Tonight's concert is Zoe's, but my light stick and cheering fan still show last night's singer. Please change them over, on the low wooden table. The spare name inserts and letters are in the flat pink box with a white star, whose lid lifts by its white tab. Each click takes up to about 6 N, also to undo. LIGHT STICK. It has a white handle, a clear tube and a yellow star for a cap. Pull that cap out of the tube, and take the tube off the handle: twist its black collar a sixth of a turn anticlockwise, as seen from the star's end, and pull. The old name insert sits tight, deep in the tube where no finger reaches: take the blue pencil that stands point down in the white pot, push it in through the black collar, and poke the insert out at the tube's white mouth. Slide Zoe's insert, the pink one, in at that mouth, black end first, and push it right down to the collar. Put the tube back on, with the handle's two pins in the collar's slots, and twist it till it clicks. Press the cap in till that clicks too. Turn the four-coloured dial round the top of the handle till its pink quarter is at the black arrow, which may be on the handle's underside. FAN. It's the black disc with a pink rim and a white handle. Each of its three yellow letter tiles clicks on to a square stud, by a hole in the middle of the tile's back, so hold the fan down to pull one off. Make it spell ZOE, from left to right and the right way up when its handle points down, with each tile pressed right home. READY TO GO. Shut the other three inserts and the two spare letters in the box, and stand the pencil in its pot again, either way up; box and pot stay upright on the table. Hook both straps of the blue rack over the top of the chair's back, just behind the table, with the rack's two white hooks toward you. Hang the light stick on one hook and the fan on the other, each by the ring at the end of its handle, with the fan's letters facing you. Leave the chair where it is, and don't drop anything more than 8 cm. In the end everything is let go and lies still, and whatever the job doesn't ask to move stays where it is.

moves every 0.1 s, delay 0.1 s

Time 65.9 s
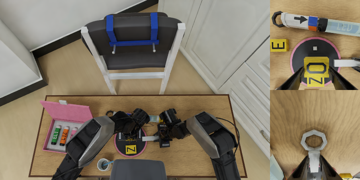C566 R520744288455589499506501400022 L490735288500600500600500506052

R505506499 L497509491
R505506498 L498509492
R505506498 L498509492
R505506499 L498509492
R505506500 L497509491
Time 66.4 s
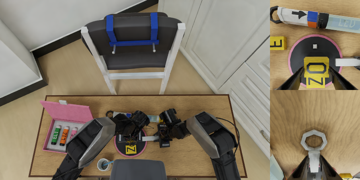C566 R520744288455589499506501400022 L490737287501600501600499506052

R505506500 L497507492
R505506499 L498505494
R505506499 L498504496
R505506500 L498504496
R504506500 L498503496
R505506499 L498503496
R505506498 L498503497
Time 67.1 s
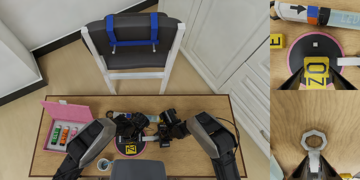C566 R520744288455589499506501400022 L490739285501600500600499506052

R505506499 L499502498
R505506499
R505506499
R505506499
R505506500
R505506500 L499503502500499500490
R505506499 L498506504499498500490
R505506499 L497507502
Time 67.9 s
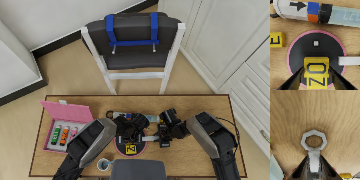C566 R520744288455589499506501400022 L489740285500600499600500506052

R505506499 L497507501
R505506500 L500504504
R504505500 L502505506
R505506499 L501507504
R505506499 L500509503
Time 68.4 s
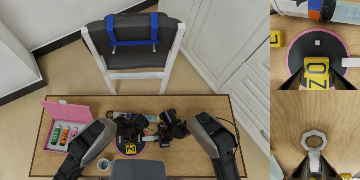C566 R520744288455589499505501400022 L489741285500600498600500506052

R505506499 L499511502499500501490
R505506499 L498513500
R505506499 L496515498499500501490
R505506500 L495517497499500502490
R505506499 L495518497498499502490
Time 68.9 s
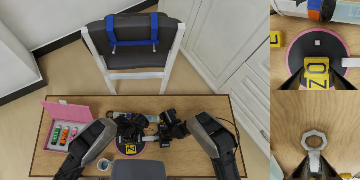C566 R520744288455589499505501400022 L489741285499600498600501506052

R505506499 L495518497
R504506499 L495518497
R505506500 L495518497
R505506499 L495518497
R505506499 L495518497
R505506499 L495518498
R505506499 L495518497
R505506499 L495518497
R504505500 L495518497
R504505500 L498509501500500500490
R505506499 L502500505501500499490
R505506499 L502496506
R504505500 L502492506501500499490
R504505500 L501494505
R505506499 L502495506
R505506498 L502495506
R505506498 L502495506
R505506499 L502496506
R505506499 L502496505
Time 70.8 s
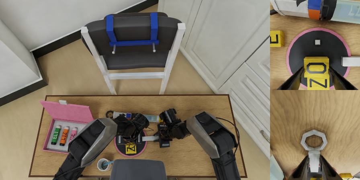C566 R520744288455589499505501400022 L489741285499600497600501506052

R505506499 L501496504
R505505500 L501498503
R504505500 L501499502
R505506499
R505506499
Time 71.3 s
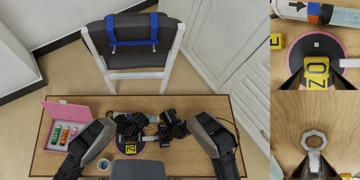C566 R520744288455589499505501400022 L489740286500600499600500506052

R505506499
R505506499 L499503500
R505506500 L498506500
R504505500 L498507500
R505506499 L498508498
R505506499 L499509498
R505506499 L500509499
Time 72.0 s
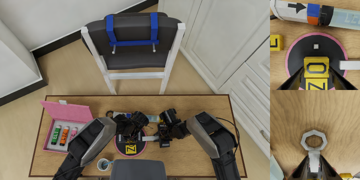C566 R520744288455589499505501400022 L489741287501600499600499506052

R505506499 L500509499
R504505500 L500508500
R504505500 L498509499499500502490
R505506499 L496511497
R505506499 L495513496499499502490
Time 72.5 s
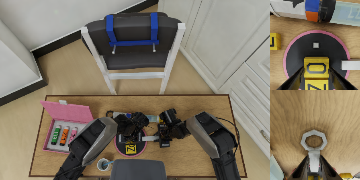C566 R520744288455589499505501400022 L490742286500600498600500505052

R505506499 L494514495498499502490
R505506499 L494516495498500502490
R505506499 L494516495498500503490
R504505500 L494516495499499503490
R504505500 L493513494499499503490
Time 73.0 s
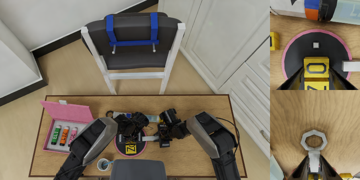C566 R520744288455589499505501400022 L490743286500600497600500506052

R504506499 L494512495499500503490
R505506499 L494512495
R505506499 L494512495
R505506499 L494512495
R505506499 L494512495
R505505500 L494512495
R504505500 L499503500501500501490
R504506500 L505495505503500499490
R505506499 L504496504503500499514
R505506498 L502499502502500500511
R505506498 L501492501501499500508
R505506499 L499486499
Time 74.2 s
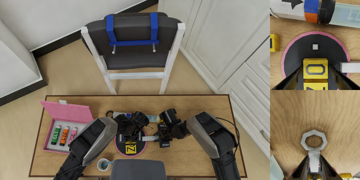C566 R520744288455589499505501400022 L490743287500600499600500506062

R504506499 L499489501501500500472
R504506499 L499495504501500499472
R505505499 L498504499499500501484
R505506499 L496509495
R504505500 L494516492497500503500
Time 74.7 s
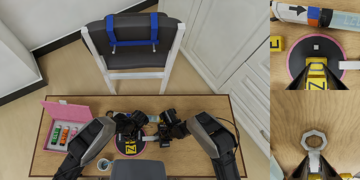C566 R520744288455589499505501400022 L489740288501600499600499506035

R504505500 L490521489496500504500
R505506499 L491518490496500504500
R505506499 L496500495499500502500
R504505500 L502483501501500500500
R505505500 L502485500
R505506498 L503490501
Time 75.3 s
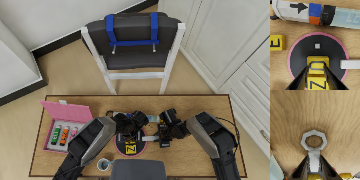C566 R520744288455589499505501400022 L489738287500600498600501506035

R505506498 L503497501
R505506499
R504505500
R504505500
R505506499
R505506499
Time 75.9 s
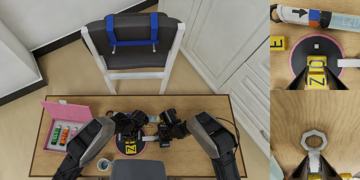C566 R520744288455589499505501400022 L489738287500600498600500506035

R504505499
R505506499
R505506499 L491488505501499500533
R505506499 L482476509501499499533
R505506499 L472478514501498499520
R505506499 L464489513
R505506499 L462498511
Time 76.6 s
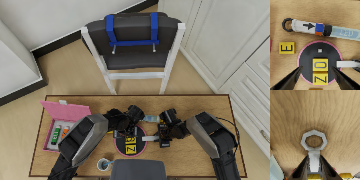C566 R520744288455589499505501400022 L484731292502600501600498507067

R504505500 L462500509
R504505500 L463499510500499501500
R505506499 L464498510
R505506498 L477498505
R505506499 L479500504
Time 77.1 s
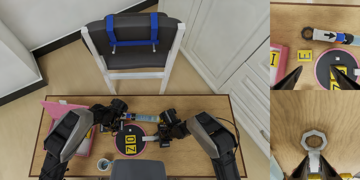C566 R520744288455589499505501400022 L468731298500600502600500507067

R505506499 L480502502
R505506499 L477503502498500501500
R504505500 L484502501
R504505500 L491505499
R505506499 L494508498
